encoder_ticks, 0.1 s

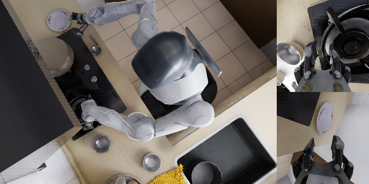R joints 43 44 -38 -105 -97 -24 34, 257 -730 279, 52 -63 -58, 38 -45 81, 58. L joints 13 -104 -16 -42 37 43 -70, 549 -67 241, 40 7 -92, -17 -98 -14, 37. Camera 299 158 1574, -11 -16 -98, -84 54 0
2532,2553,1613,852,942,1780,2434,58,2200,863,1865,1570,2466,2537,1254,37

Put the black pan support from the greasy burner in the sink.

2532,2553,1613,852,942,1780,2434,58,2217,852,1865,1597,2465,2525,1280,36
